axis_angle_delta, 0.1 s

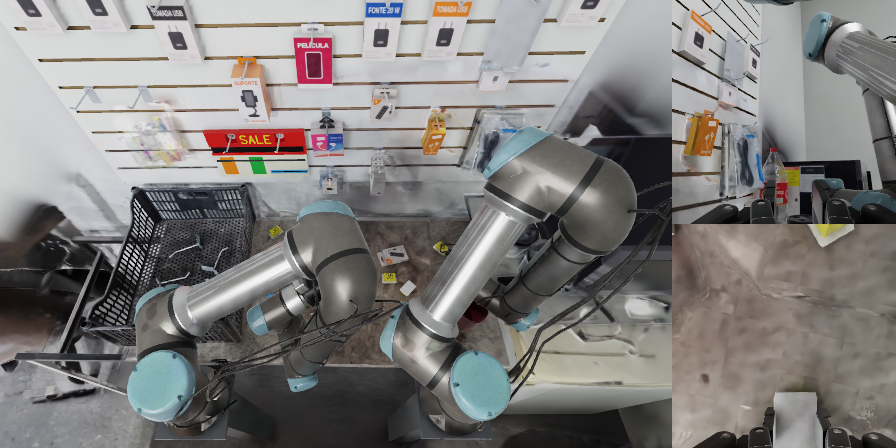R 355 -429 28, 0 0 -100, 23 -97 0, 33. L 302 -94 347, 40 -86 31, -91 -42 0, 33. Camera -128 -32 1162, 55 0 -83, 0 -100 0

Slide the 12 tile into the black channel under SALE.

right position: 0.0 0.1 0.2; rotation: 0.60 0.64 -0.49 0.2; gripper: 0.0
left gripper: 3.2
